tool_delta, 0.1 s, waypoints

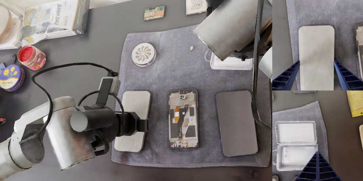R 31 657 336, 8 94 34, 98 -1 -21, 2. L -291 692 216, 6 93 36, 99 0 -17, 83. Camera 709, -35 86 37, 93 37 0

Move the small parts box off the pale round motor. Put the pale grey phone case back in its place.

R502499499501500501498 L499500500500499501491
